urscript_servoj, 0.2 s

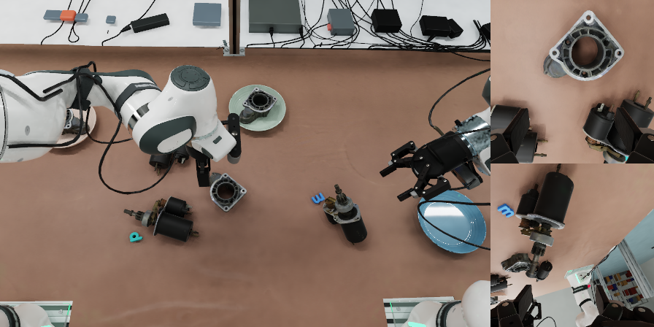R joints -17 -12 9 -149 47 94 56, 305 -373 243, -34 77 -54, -93 -20 31, 76. L joints -25 20 -23 -115 8 131 33, 395 75 149, -3 -1 -100, -100 -5 3, 88. Camera -2 -4 951, 46 -3 -89, -1 -100 3
servoj([-0.2933, -0.2133, 0.1525, -2.5934, 0.8252, 1.6393, 0.9794]) # right
rq_move(36) # right
servoj([-0.4424, 0.3433, -0.4079, -2.0012, 0.1478, 2.2930, 0.5767]) # left
rq_move(0) # left

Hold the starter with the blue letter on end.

servoj([-0.3645, -0.1195, 0.0758, -2.6674, 0.8779, 1.6768, 0.9209]) # right
rq_move(35) # right
servoj([-0.4517, 0.3609, -0.4008, -2.0035, 0.1844, 2.3143, 0.5729]) # left
